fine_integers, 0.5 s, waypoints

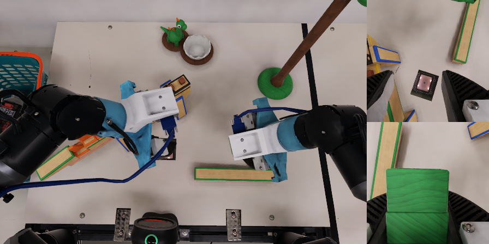R 237 -158 113, 8 31 -95, 96 23 16, 42. L 255 20 164, 14 -49 -86, -96 -29 1, 57. Camera 117 -22 690, 28 1 -96, 1 -100 0
23663,-15769,11289,-18210,-23575,-4608,4233,25516,2024,16371,22111,-16434,5961,5694

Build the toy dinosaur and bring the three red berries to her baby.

24371,-17123,19367,-20768,-22156,-8197,0,19704,-3391,9503,19949,-18577,5394,5786
